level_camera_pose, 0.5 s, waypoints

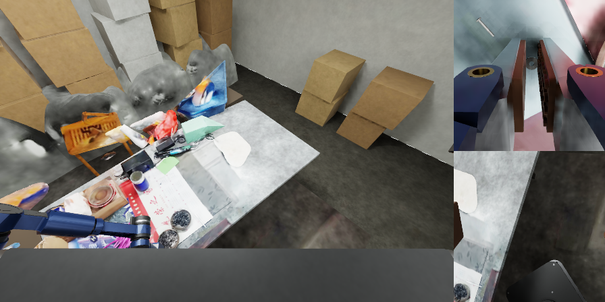R 509 310 226, 1 82 57, 78 34 -51, 75. L -299 1023 144, 0 100 0, -10 0 99, 7. Base. Camera 1049, 0 78 63, 100 0 0
R627578307501582557578534449075 L425756286500600500490500599007 B500500500

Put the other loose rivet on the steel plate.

R627578306501582557578534448075 L425757286500600500490500599019
